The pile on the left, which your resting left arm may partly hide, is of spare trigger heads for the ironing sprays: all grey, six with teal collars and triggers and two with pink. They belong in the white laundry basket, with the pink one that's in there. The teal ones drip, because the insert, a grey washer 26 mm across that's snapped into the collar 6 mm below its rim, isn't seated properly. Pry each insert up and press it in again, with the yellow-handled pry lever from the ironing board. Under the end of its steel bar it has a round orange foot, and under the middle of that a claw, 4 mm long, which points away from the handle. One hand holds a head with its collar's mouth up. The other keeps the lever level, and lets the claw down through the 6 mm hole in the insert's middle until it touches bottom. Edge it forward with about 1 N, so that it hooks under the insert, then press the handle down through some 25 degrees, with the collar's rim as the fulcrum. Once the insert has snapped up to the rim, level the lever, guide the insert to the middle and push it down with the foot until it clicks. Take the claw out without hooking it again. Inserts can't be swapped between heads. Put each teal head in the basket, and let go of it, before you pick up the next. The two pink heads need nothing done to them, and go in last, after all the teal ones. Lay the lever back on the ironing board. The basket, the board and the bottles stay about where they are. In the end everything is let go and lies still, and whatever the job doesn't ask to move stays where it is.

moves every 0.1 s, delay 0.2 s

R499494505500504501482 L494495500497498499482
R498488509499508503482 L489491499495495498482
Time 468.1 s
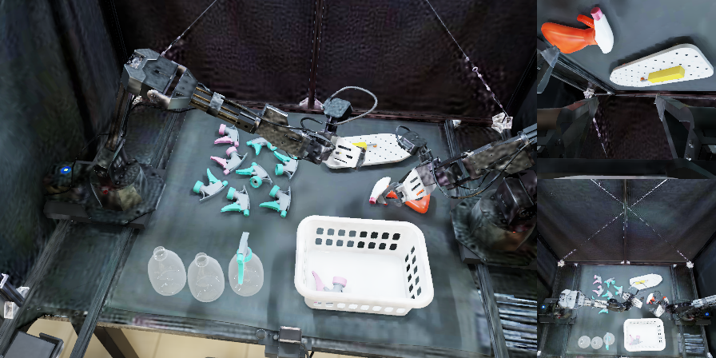C548 R570701418443576531430475433062 L551689439562561549427522564062

R495479523498521502489 L472484499486487495489
R491472535497532502500 L458477498479479492500
R491477545497543496500 L446485497473471493500
R492484549497549492500 L441495495471467495500
R492490549498552489500 L438506494470465498500
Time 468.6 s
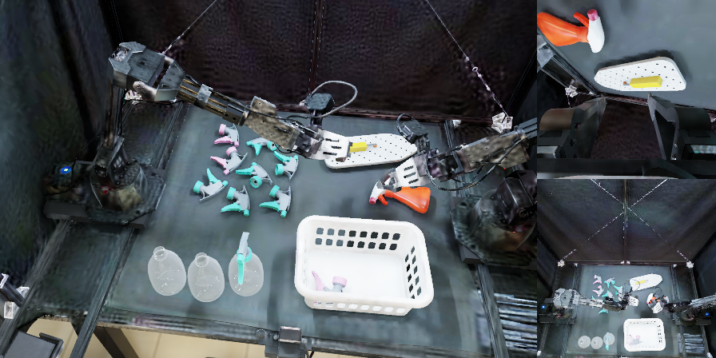C548 R569696425454577543415474454045 L540687440555568548417536543044

R493494549499552489500 L438511494471463500500
R493495548501553490500 L437514494473461501500
R494496547501553491500 L438515497474459503500
R494497546502553492500 L438515499476458505500
R495498545503553493500 L439517499477457506500
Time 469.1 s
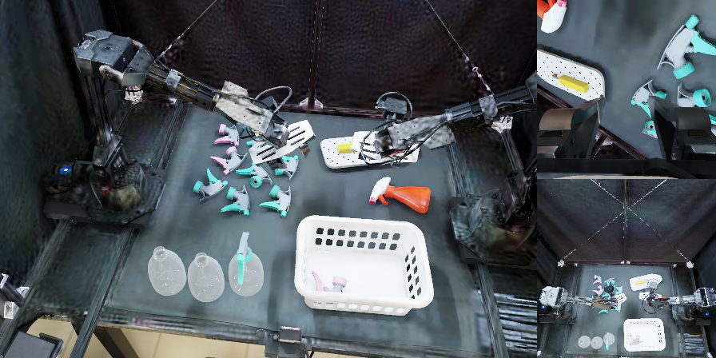C548 R566695447515581556407493536045 L511692436529589537415541468044

R495501545503553493500 L440521498479457509500
R495503545503552493500 L441524498481456512500
R495512542503547493500 L446530498485460516500
R496518540503542493500 L451534498488464518500
R497516529502530495500 L464530498492475516500
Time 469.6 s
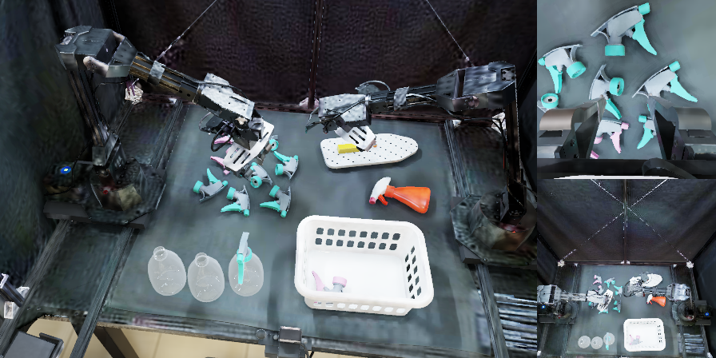C548 R563699465561574528458501591045 L486702435498599516452513413044

R498511520502519497500 L475524498495484513500
R498501511502510500500 L486514499497492507500
R498494506502505501500 L492508500499496504500
R499490505502503502500 L496505501499497502500
R499489504503502502500 L497504501
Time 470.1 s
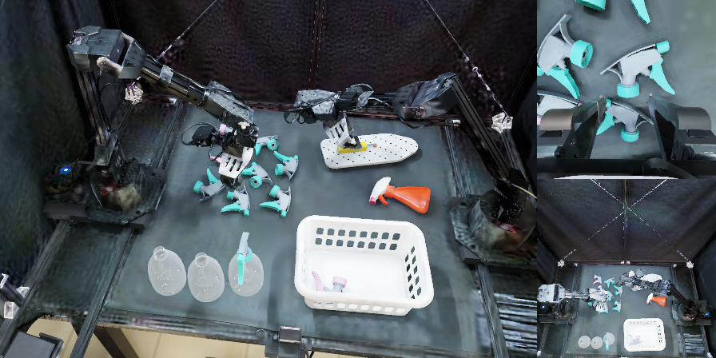C548 R562708472572568510483503599045 L477710434481598507471501404044

R499489504503502502500 L496503501
R499489504502502502500 L497503501
R500491504502502502500 L497503501
R501492503 L499502500
R500494502 L499501500
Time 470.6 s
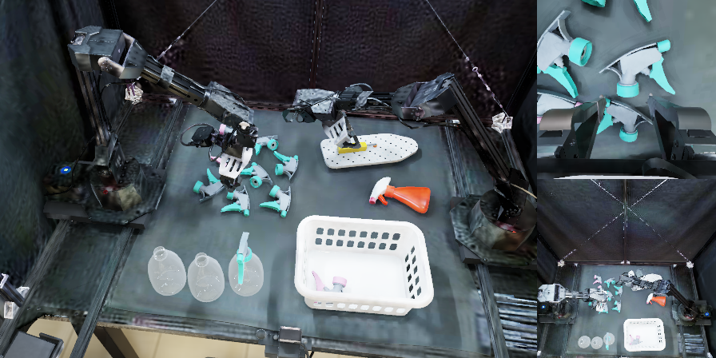C548 R562707472572568510484502599045 L476710434480598506473500404044

R499494502
R500496501
R500498501
hold
hold
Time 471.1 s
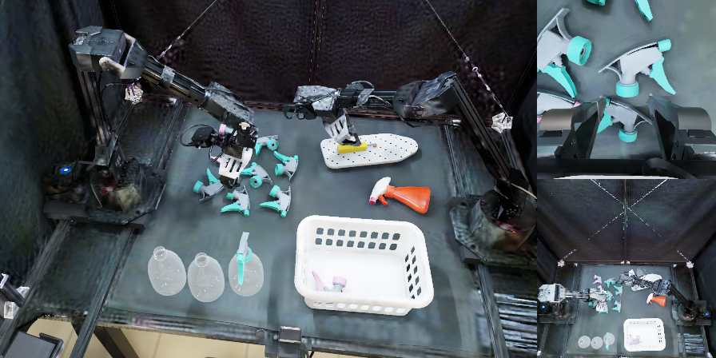C548 R562705473572569510485501599045 L476711434479598506473500404044

hold
R502504501 L499504500
R504508501 L499508500
R509518503 L497518500501500501500
R513527503 L496526500
R513527502 L495526500
R512525500 L496521500
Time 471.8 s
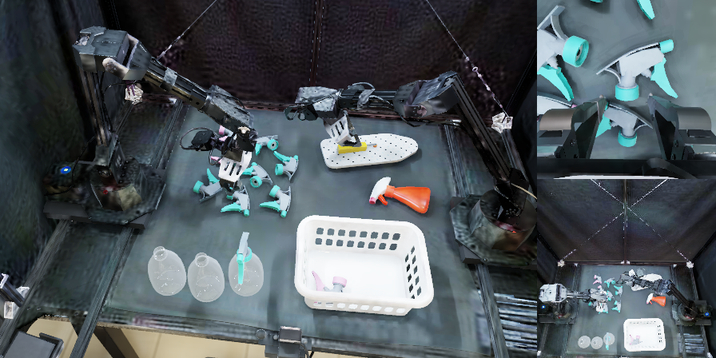C548 R563709474571570511485499599045 L475716434478597506474500403044

R509520499 L498514500
R507516498 L498509500
R506513497 L499505500
R505511497498499498500 L499502500
R504509497498499498500
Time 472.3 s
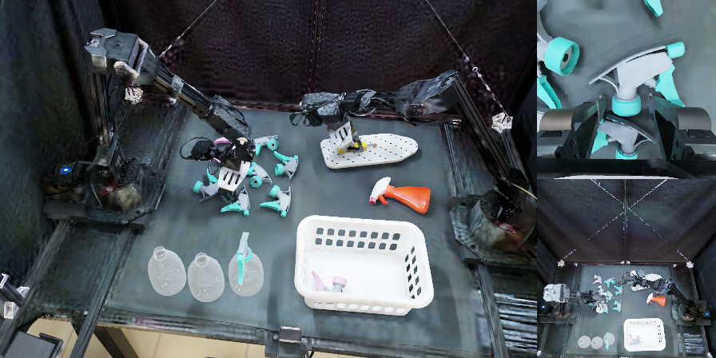C548 R565714475570571511485499599045 L474722435479597506474500403044

R504509497498499498500
R504508498
R504507497498500498500
R503506498
R502505498
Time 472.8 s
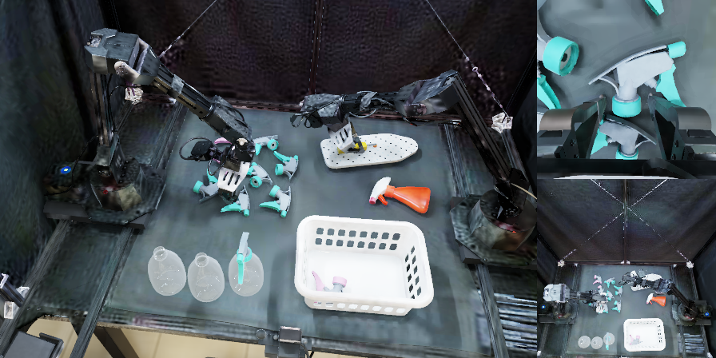C548 R566715474570571511485499599045 L474722435478597506474500403044

R502503499
R502502499
R501502499
R501502499
R501502499500500499460 L500500500500501500460
R501502499500500499460 L501500500500501499460
R500502500500500500469 L501500500500501499469
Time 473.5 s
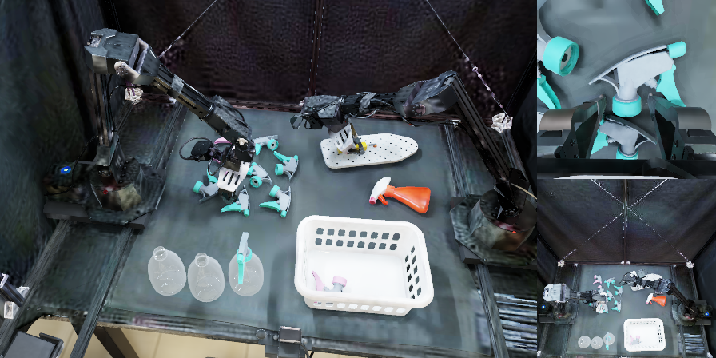C548 R566715474571570511485500599032 L474722435479597506474500403031

R499502499499500500482 L500500500500500500474
R499503500499500500482 L499500500500501500474
R499502500500500500482 L500500500500501500474
R499499500 L501497500
R499496500 L501495499
R499482500 L504480499
R499467500 L509466498
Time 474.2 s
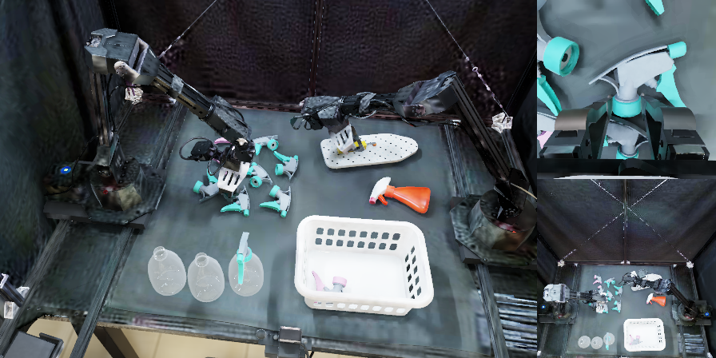C548 R567715474571569511485500599019 L473722435478597506474500404027

R495443495495492505490 L519448492495510490490
R489422492491485510490 L526438487491519483490
R484423483486474515490 L530444483489528474490
R481434474482466518490 L529456482489534469490
R479445468482459519490 L528464482493536466490
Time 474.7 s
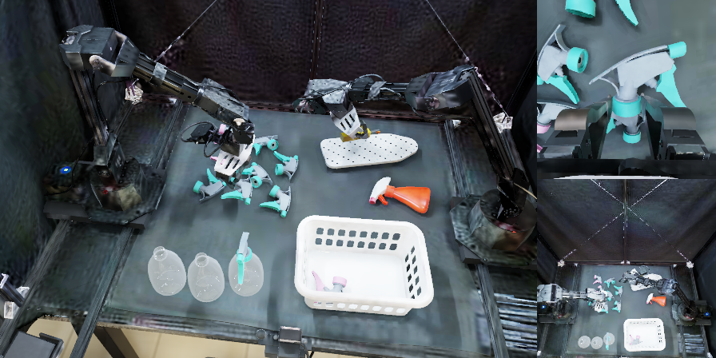C548 R566696472566575511470513594019 L479703432494600501454498411027

R478450467484457520490 L526467483496536466490
R478452467487455520490 L526468484502536466490
R479452467489454520490 L526468484505535466490
R479453467492453519490 L527467484510534466490
R479453467495453519490 L526467482513533466490
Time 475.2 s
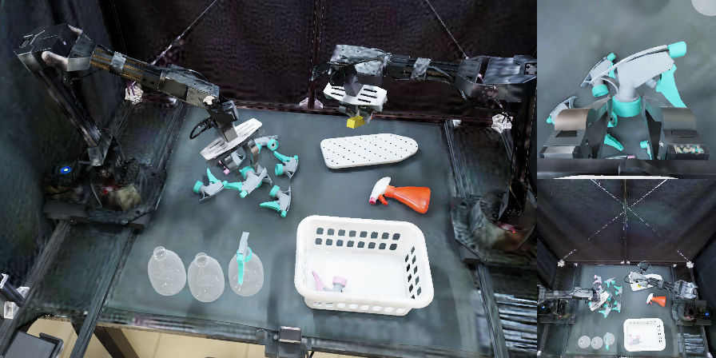C548 R558676459531593520415519549019 L490689424540591488417530453027

R479453468498453519490 L527466481517531467490
R478453467500452518490 L527465481519530467490
R478453466504452518490 L527464481523528467490
R478452465506452518490 L527464482525525467490
R478452465509453518490 L527463481528523468490
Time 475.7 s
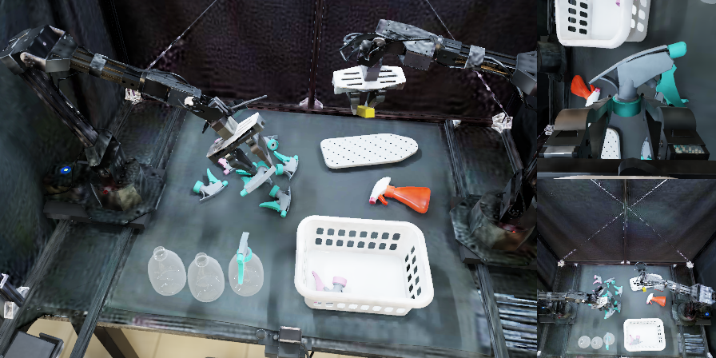C548 R551658446492597522403497477019 L500677416571568481433573509027

R479452465511453518490 L527462482530520468490
R479452465514454518490 L527463481533517469490
R478451464516455518490 L527464481535515470490
R478452459518456518490 L526466482535511473490
R484467470512472513490 L520473488524504481490
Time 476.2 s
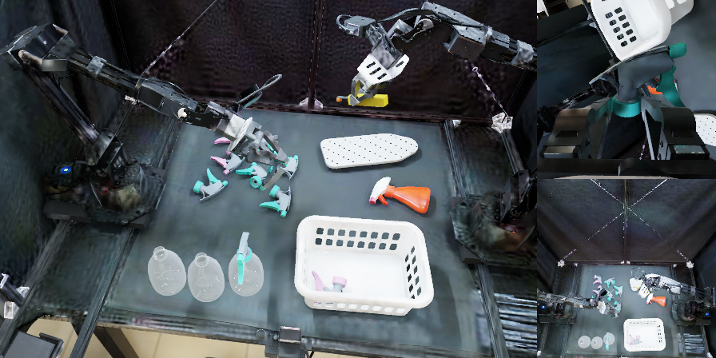C548 R543640432455587517446488417019 L510662408590539480481576563027

R484467467512472514490 L521470488523502481490
R484475450510471511490 L525465486530501479490
R483480429507468510490 L529458483537500475490
R486493428503476507490 L527460481537497478490
R489501441500484505490 L525461484535494480490
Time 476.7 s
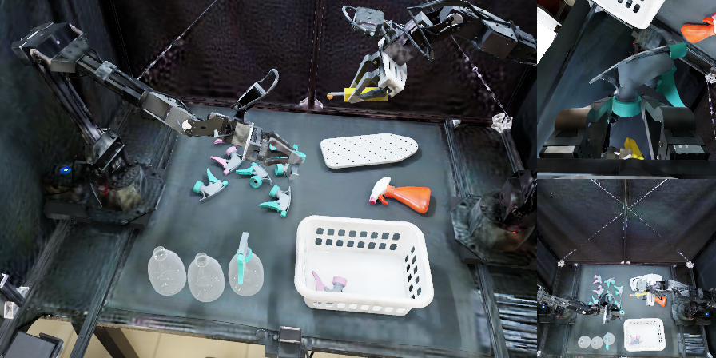C548 R538630418437577508486499401019 L518653402597521486504543590027

R492505462500493503490 L519469488525494485490
R494506476500497502490 L514476492516495490490
R495504486 L509484497507496494490
R496501491 L506488499502498496490
R497498493499499503490 L504490498
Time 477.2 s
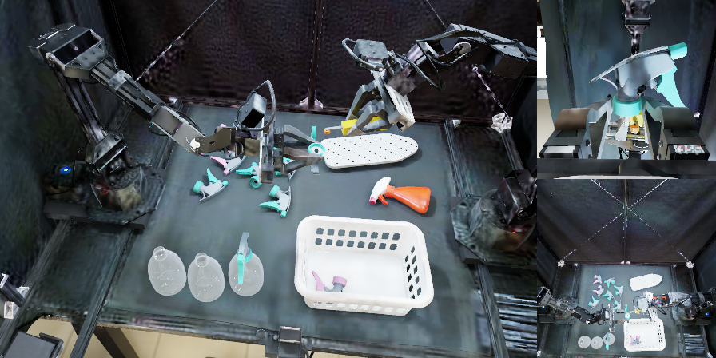C548 R535633399435576498504500400019 L526642397600503497503499600027

R497496494499499503490 L503491499
R498494494499499503490 L503491499
R497493494499499503490 L503491499
R498493494499499503490 L502493498
R497494494 L502496499
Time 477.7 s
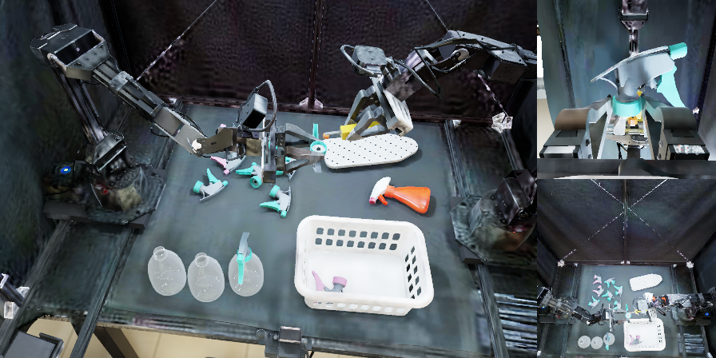C548 R535635399435576498504501400019 L526641397600502497503499600027

R498495495 L501498500
R498496497
R499496499
R500497499
R500497500
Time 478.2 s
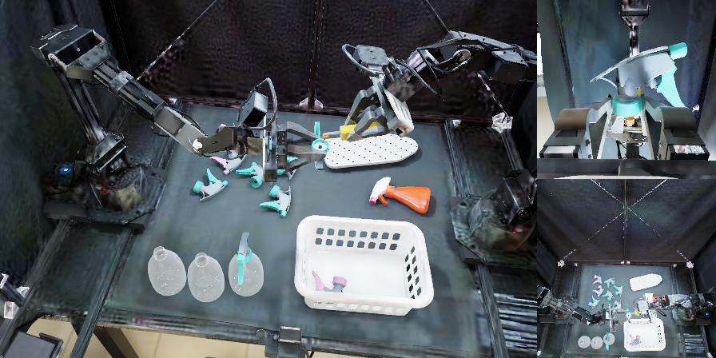C548 R534634398433574497505500400019 L527640396600500497503499600027

R500497500
R499498500
hold
hold
hold
hold
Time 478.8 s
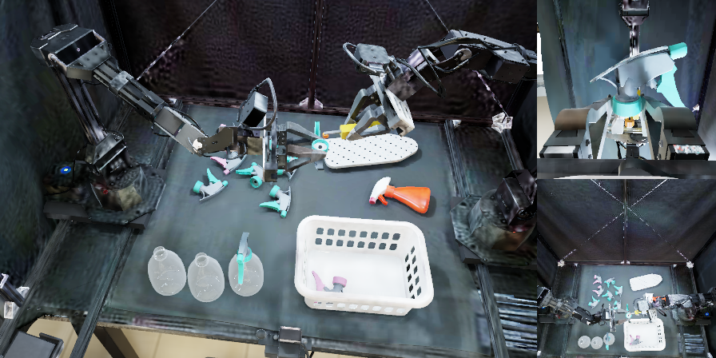C548 R534633398433574497505500400019 L527640396600500497503499600027

R497506501
R493512502
R494514500
R497517499
R499516499
R500516499
R500515499
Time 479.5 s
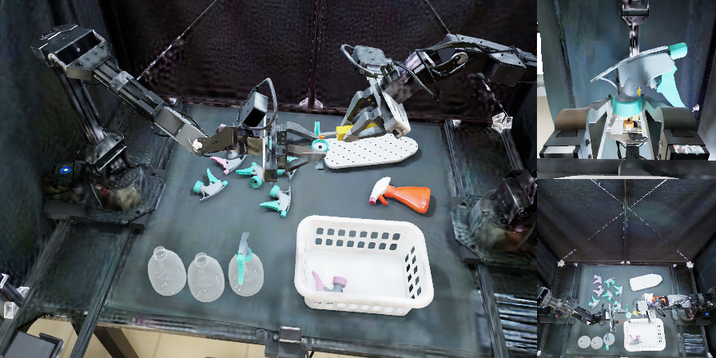C548 R532634397431572497505500400019 L527640396600500497503499600027

R500514500
R500512500
R501510500
R501510500
R500509501
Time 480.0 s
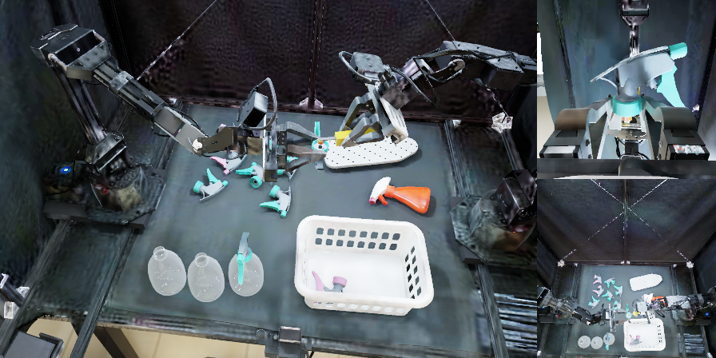C548 R532637397431573497505500400019 L527640396600500497503499600027

R500508500
R500508500
R500508501
R500507501
R500506500
R500503500
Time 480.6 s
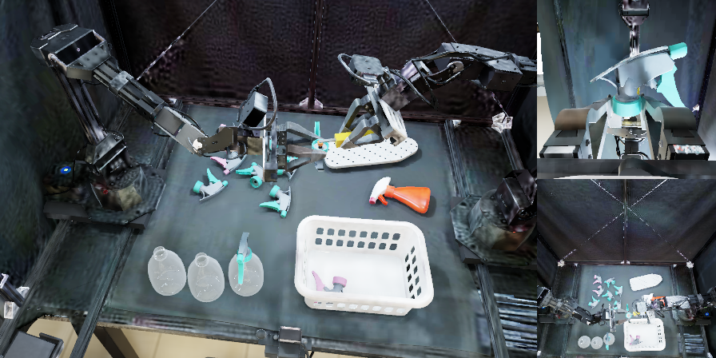C548 R532638397432573497505500400019 L527640396600500497503499600027

hold
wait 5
R499501500500500501490
R499502500499500502490
R499502500500500504490
R499501500500500506490
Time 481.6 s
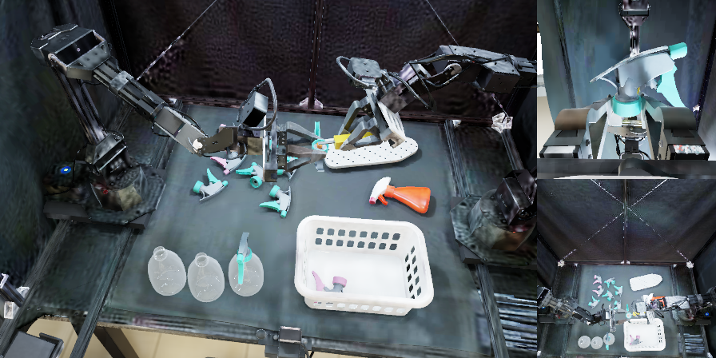C548 R532639397432573497505500400019 L527640396600501497503499600027

R499503500499500510490
R499504501499500513490
R499505501499501514490
R499504501499501515490
R499502502499500515490
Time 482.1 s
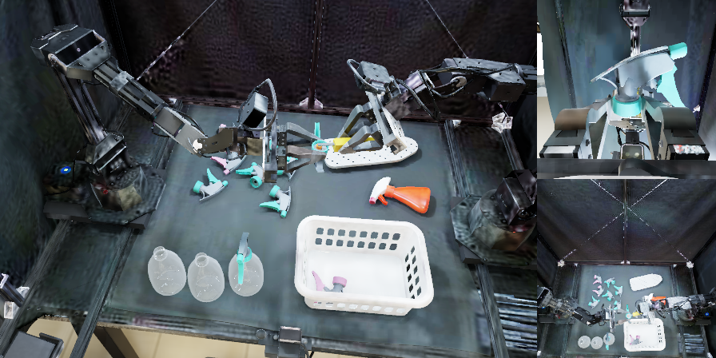C548 R531640397423564496505499400019 L526640396600501497503499600027

R498503502499500514490
R498502502499501514490 L500498502
R499502503498501513490 L500498502
R498503502499501512490
R499501503499501511490
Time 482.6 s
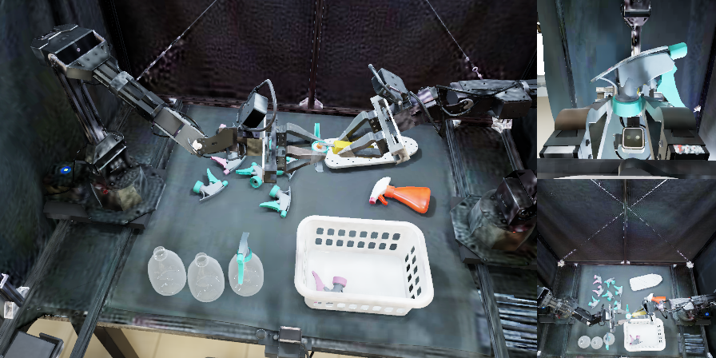C548 R531642396410544495505499400019 L526640395600501496504499600027

R500501502499501509490 L500498502
R500502503499501508490
R500501502499501505490
R500501502
hold
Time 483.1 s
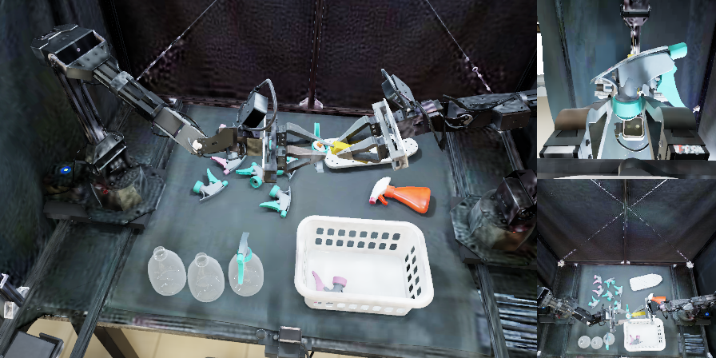C548 R530642397405532495505498400019 L526640396600501497503499600027

R500500502
R500500503
R500500502
hold
hold
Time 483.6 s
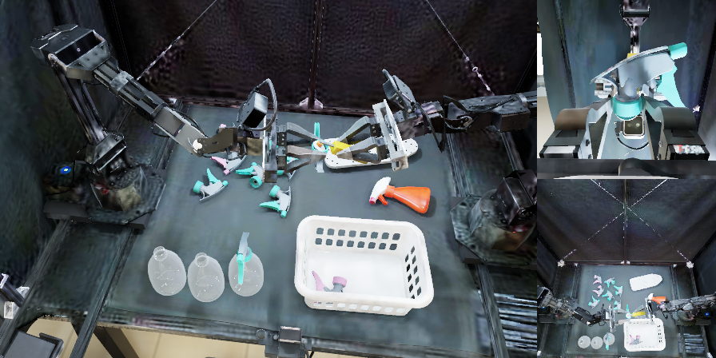C548 R530642397405530495505497400019 L526640396600501497503499600027

hold
hold
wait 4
R502498501501500492490
R504496501502500485490
R504494501502499479490
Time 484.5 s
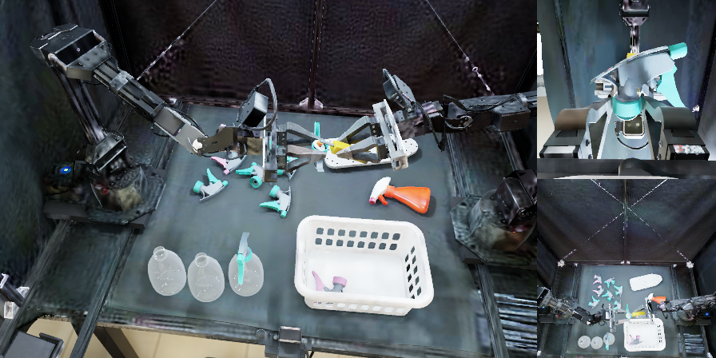C548 R531642397406533495505497400019 L526640396600501497503499600027

R503492501502500478490
R502491500502500479490
R501491499502500480490
R500493499501500486490 L500501498
R500495499501500491490 L500501498
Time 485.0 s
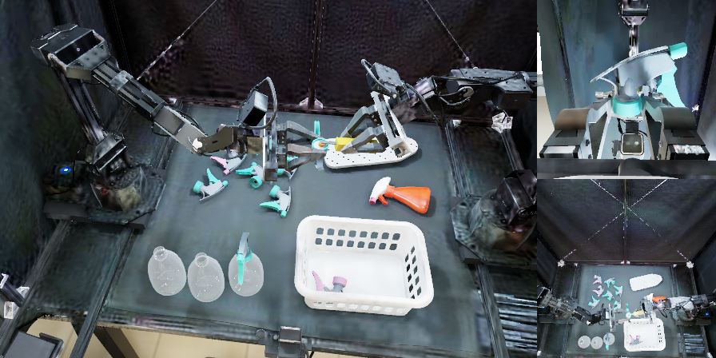C548 R532640398419559496504499400019 L527640397600500497503499600027

R500497498500500496490 L500502497
R500500498 L500501498
R500501498
R500501498 L500501498
R500502497 L500501498
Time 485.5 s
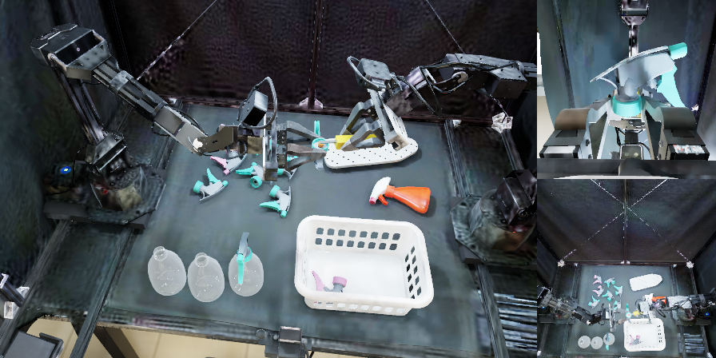C548 R532640398426567496504500400019 L527640397600501498502499600027

R500502498 L500501498
R500502498
R500502498
R500502498
R501502498 L500501498
hold
R501501499
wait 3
R500499499
R500498499
R499498499
R499497499
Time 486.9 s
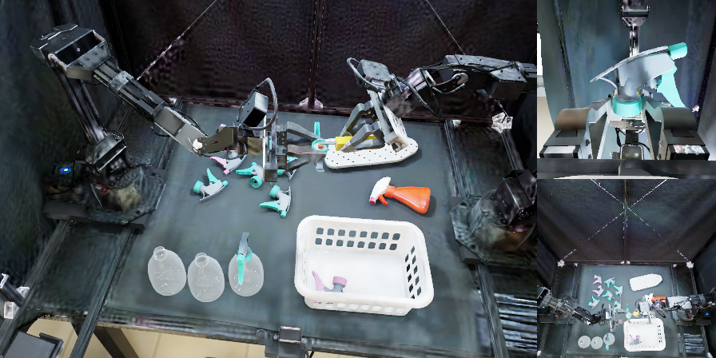C548 R532640397426567496504499400019 L527640396600501497503499600027

R499496499500500501490
R498493499
R498492499500499502490
R498490499
R498491500
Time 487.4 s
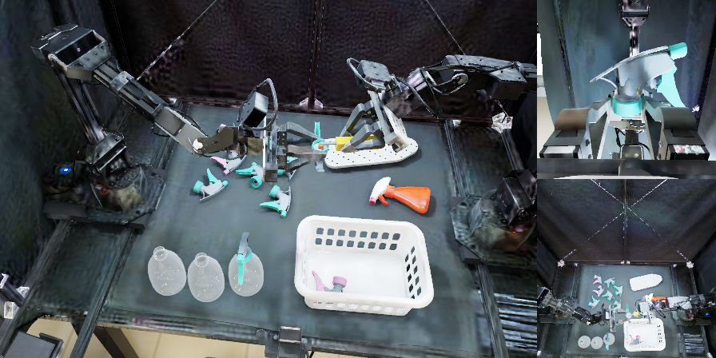C548 R532640397426567497504499400019 L527640396600501497503499600027

R498492500
R498492500
R498493500
R498492500
R498493500
R498495500 L500501502
R499496500 L500502501
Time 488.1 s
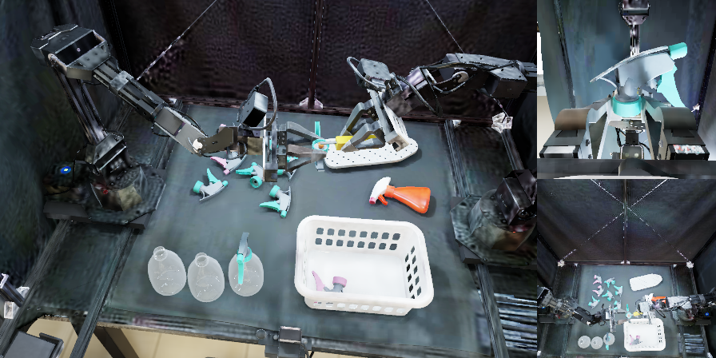C548 R532639397426567496505499400019 L527640396600500497503499600027

R499497501 L500502501
hold
L499502500
hold
hold
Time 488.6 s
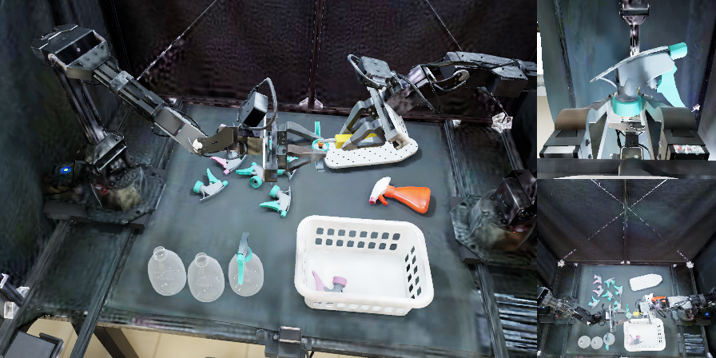C548 R532638397425566496505499400019 L527640396600500497503499600027

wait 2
R500493501
R500486500
R505476510500504500490 L503507497501502503490
R511469520500507499490 L506512495501505505490
R522475543500514499490 L514525488502511512490
R531483560500519499490 L523536484502515517490
R537490570499523498490 L529546479504518523490
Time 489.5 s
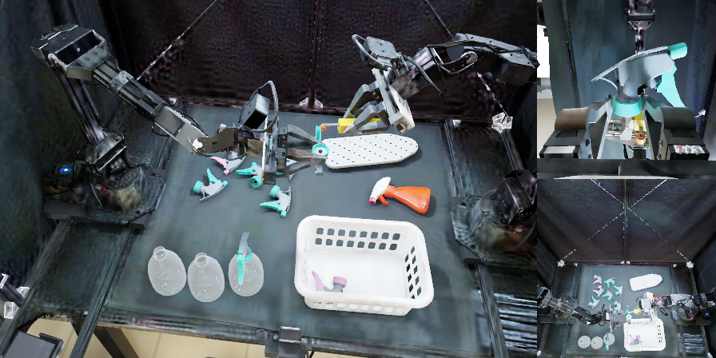C548 R535628403425567501499500400019 L527643393599506490510498599027

R538494570499524497490 L532551476505520526490
R536497563499523497490 L533554474506520529490
R533498557499522497490 L533554475507519530490
R524498541499516498490 L533555476510517529490
R517499528499511498490 L533554476513516528490
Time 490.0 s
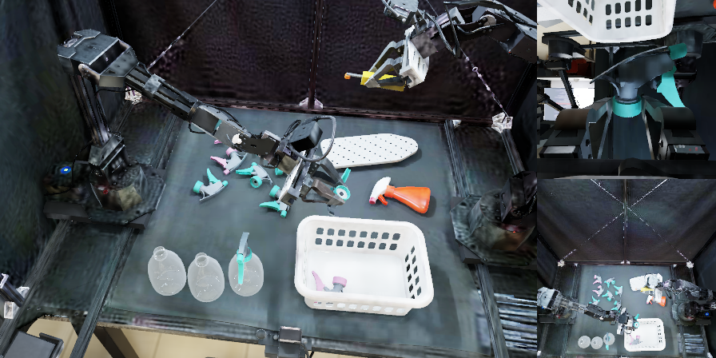C548 R548625430431568523468500405019 L538664382584541466537502593027

R509500513499506499490 L532555477514514525490
R504500504499503499490 L532556479514511523490
L531559481513508518490
L528561480513506514490
L523557481509504509490
